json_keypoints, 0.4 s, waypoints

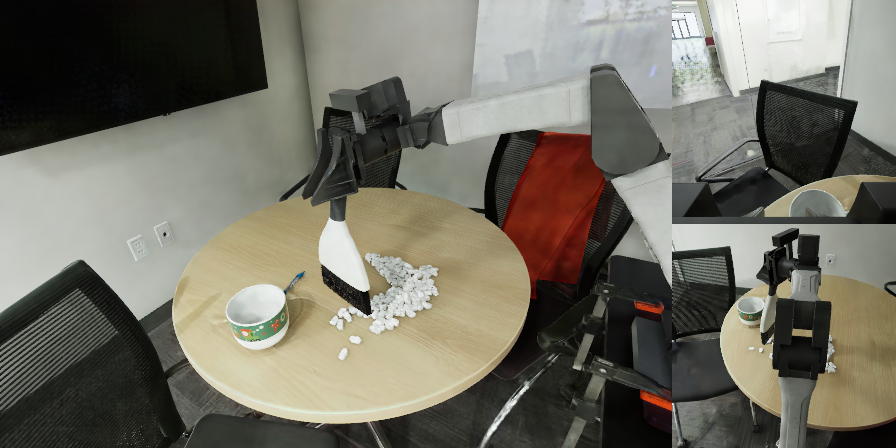R 566 164 306, 46 88 -15, 88 -47 -4, 33. Camera 214 567 548, 53 -69 -49, -82 -56 -10
{"arm": {"points": [510.8, 59.1, 324.1, 542.4, 176.7, 307.4, 589.1, 151.9, 305.0]}}

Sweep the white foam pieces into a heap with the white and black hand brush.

{"arm": {"points": [510.5, 117.0, 317.9, 541.0, 233.0, 296.6, 579.2, 215.1, 295.3]}}
